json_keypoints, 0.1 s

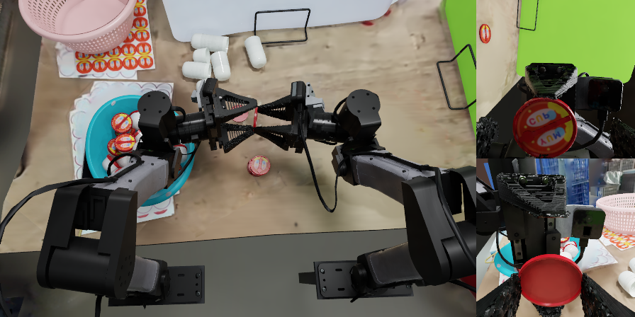R 308 -7 198, 16 99 -3, 98 -16 -14, 48. L 311 14 202, 16 -99 -2, 14 0 99, 93. Camera 14 44 815, 33 0 -94, -3 -100 -1
{"right": {"points": [289.1, -125.3, 201.4, 274.7, -1.3, 202.9, 341.5, -12.3, 193.4]}, "left": {"points": [291.9, 132.2, 205.3, 319.2, 13.7, 258.2, 302.9, 13.9, 146.3]}}

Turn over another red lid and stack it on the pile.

{"right": {"points": [287.2, -125.4, 206.8, 278.5, -2.4, 207.9, 334.5, -11.6, 201.3]}, "left": {"points": [291.5, 132.0, 204.8, 318.1, 13.3, 258.2, 303.3, 13.9, 145.2]}}
